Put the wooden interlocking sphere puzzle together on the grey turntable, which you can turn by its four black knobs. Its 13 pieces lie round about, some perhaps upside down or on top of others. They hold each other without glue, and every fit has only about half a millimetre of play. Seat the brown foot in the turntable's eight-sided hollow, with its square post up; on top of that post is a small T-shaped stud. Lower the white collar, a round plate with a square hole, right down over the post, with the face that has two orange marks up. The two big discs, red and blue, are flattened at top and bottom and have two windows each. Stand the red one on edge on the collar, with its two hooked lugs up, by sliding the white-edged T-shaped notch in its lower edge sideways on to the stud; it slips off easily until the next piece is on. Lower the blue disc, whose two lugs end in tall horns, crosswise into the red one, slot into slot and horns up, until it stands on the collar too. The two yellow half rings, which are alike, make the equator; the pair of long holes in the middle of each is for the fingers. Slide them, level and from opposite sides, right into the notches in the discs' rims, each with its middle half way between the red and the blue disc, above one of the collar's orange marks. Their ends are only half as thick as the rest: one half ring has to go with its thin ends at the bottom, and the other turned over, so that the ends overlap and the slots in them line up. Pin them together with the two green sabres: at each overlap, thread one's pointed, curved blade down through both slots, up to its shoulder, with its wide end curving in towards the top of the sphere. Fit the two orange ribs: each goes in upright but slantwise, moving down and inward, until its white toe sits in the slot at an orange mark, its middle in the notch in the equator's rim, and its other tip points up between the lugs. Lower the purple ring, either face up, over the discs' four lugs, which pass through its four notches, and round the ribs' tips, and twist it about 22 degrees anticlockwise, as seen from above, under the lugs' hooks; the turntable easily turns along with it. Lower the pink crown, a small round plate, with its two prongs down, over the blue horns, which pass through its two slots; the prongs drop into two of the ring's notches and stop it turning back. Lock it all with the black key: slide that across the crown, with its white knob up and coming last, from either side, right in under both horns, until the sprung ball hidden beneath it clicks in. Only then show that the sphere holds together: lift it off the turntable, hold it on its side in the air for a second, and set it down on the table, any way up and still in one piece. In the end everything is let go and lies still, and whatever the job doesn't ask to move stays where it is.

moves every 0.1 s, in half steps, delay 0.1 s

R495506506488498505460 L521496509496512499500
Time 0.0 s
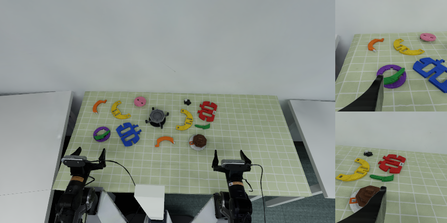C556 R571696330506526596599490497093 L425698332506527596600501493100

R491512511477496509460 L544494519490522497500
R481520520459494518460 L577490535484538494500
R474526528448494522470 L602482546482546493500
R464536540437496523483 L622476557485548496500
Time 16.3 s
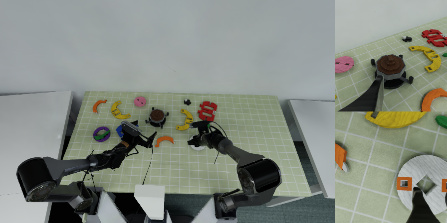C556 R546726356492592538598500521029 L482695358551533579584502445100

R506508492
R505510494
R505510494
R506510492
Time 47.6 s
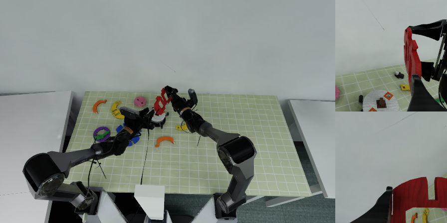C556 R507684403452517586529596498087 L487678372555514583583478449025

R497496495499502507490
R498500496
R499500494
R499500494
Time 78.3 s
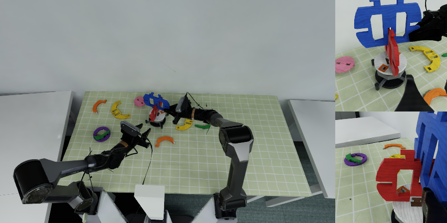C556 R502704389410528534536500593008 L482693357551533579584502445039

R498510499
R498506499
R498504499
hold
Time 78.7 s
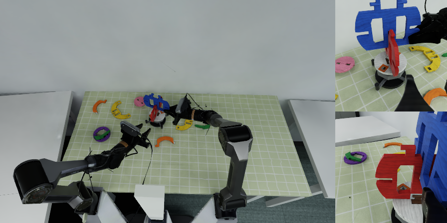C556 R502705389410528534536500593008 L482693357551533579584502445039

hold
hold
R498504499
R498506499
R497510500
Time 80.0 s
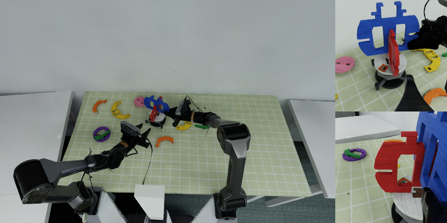C556 R502710389410527535536500593008 L482693357551533579584502445039

R501514498
R503514500
R503510500
R502510501
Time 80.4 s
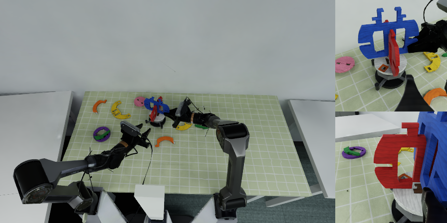C556 R502712389410527534536501593008 L482693357551533579584502445039

R502510501
R502506501
hold
hold
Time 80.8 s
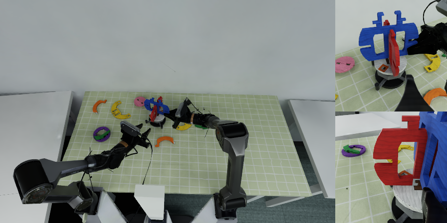C556 R502714389410527534536501593008 L482693357551533579584502445039

hold
R502504501
R500508500
R500510500
R501512498
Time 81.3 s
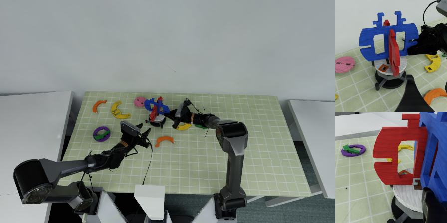C556 R502714389410527535536500593008 L482693357551533579584502445039

R500512500
R500512500
R500512500
R500512500
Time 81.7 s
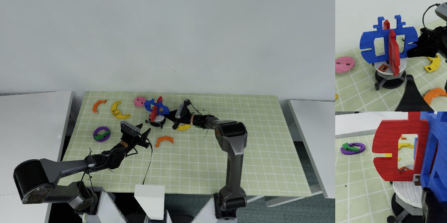C556 R502716389410527535536500593008 L482693357551533579584502445039

R500512500
R500510500
R500510500
R500510500
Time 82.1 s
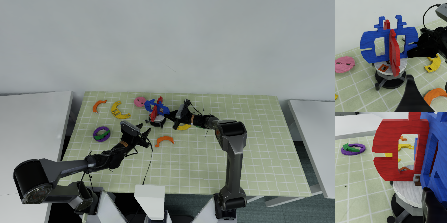C556 R502716389410526535536500593008 L482693357551533579584502445039

R500510500
R500510500
R500510500
R500510500
R502508501
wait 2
R500502500501500498514
R500502500501500498507
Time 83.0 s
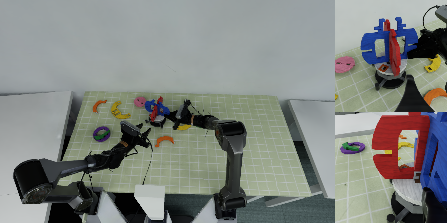C556 R502717389410527535536501593010 L482693357551533579584502445039

R500500500
R501496498
R500496497
R500496497
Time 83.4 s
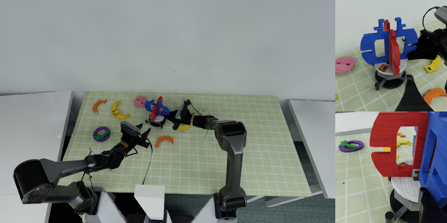C556 R503718389411528535537500593015 L482693357551533579584502445039

R498494499
R498494499
R498496499
R498496499
R498496499
hold
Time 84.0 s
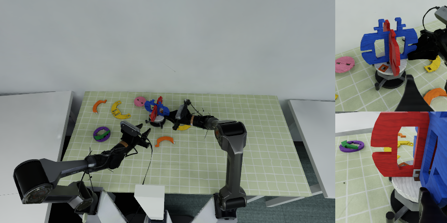C556 R503718389410527535536500593015 L482693357551533579584502445039

hold
hold
R508498496 L483510514494498511487
R516496493 L464522530489496522487
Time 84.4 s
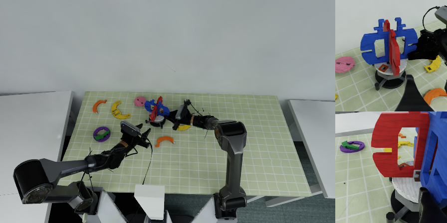C556 R502718389410527535536500593015 L481694358550534579584502446032

R531492487 L439536551482496537494
R545486483 L427540567477496543500
R555482478 L413548576470498545500
R560480474 L407554581465502546500
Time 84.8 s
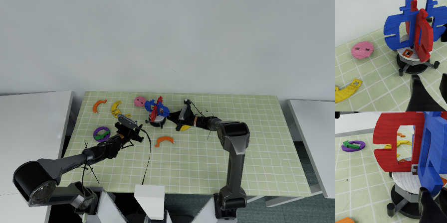C556 R510716386410527535537501593015 L467703370535557575585516449026

R551474470500512497500 L403558583461506538500
R544466466497524495500 L401558585458510532500
R538454461499546489500 L403556583459518521500
R536444463499564486500 L404556581460522511500
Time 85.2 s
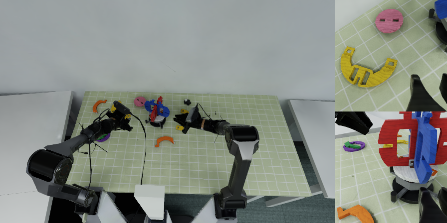C556 R517711381415529545547501588015 L451712384524576560580519443026

R531442463499568486500 L411552577465530505500
R524444465499564489500 L419546573470534499500
R520452470495552493500 L435536560477536494500
R517460473494542498500 L446528549482538490500
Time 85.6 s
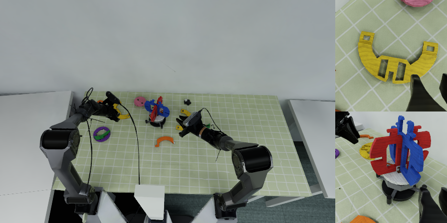C556 R519701374438534571574496567015 L434722397530586541571509430026

R516470477493530502500 L465516536489532488500
R514478480493522502500 L477508525493528489500
R510488488494512501500 L494498513498518493500
R506496492497506500500 L503492505499512494500
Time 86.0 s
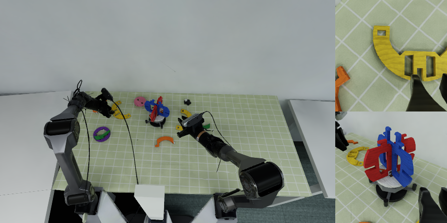C556 R521696371448535578583498556015 L428727402538587531560502420026

R504502495 L509488502501506496500
R501502496 L507488501501504496500
L507488501
L507488501
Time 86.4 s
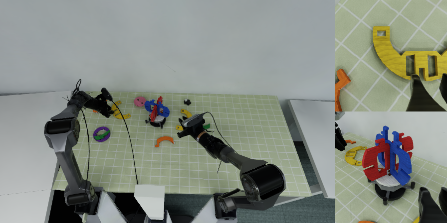C556 R521696371448535578583499556015 L428727402539587530559502419026

L506490502
L503492503
L502494501
hold
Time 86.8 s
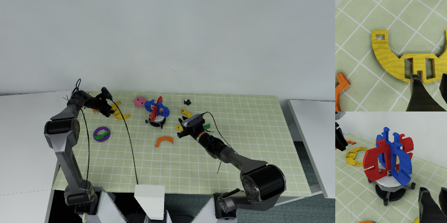C556 R521696371448535578583499555015 L429726403540586530558501419026

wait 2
L509516505
L518532510500502500500
L521540512
L523544514
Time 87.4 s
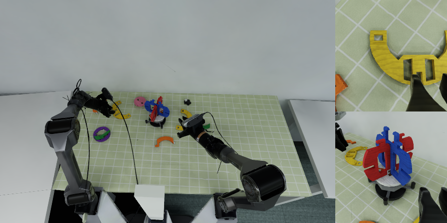C556 R521696371449535578583499555015 L430729403542586528558499418026

L520536517
L517532517
L510522513
L507512511
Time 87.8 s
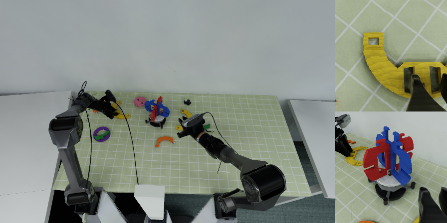C556 R521696371449535578583499555015 L433733404542586528557499418026

L504508508
L503506505
L503506505
L503504505
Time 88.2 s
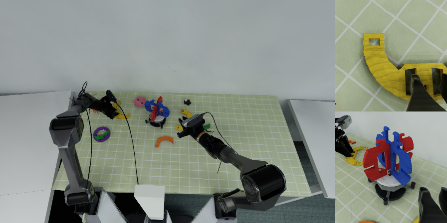C556 R521696371449535578583499555015 L433734405542586529557499418026

L503504503
L502504501
hold
hold
